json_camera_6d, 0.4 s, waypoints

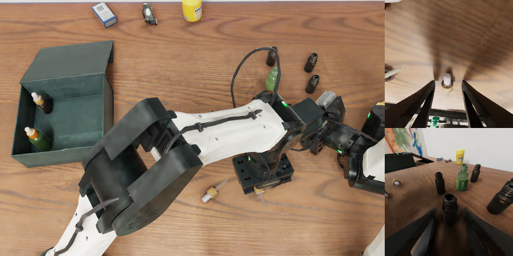R 241 -31 772, -68 -48 56, 70 -65 29, 51. L 141 122 705, 9 59 81, 96 -26 9, 48. Camera 711, -5 -44 -90
{"right": {"position": [0.241, -0.031, 0.772], "rotation": [-0.217, -0.590, -0.778, 0.704, -0.647, 0.294], "gripper": 0.051}, "left": {"position": [0.141, 0.122, 0.705], "rotation": [-0.260, -0.767, 0.587, 0.962, -0.260, 0.087], "gripper": 0.048}}

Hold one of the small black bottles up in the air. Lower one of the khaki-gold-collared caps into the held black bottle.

{"right": {"position": [0.241, -0.032, 0.773], "rotation": [-0.216, -0.591, -0.777, 0.707, -0.644, 0.293], "gripper": 0.051}, "left": {"position": [0.138, 0.126, 0.707], "rotation": [-0.262, -0.765, 0.589, 0.962, -0.256, 0.095], "gripper": 0.048}}
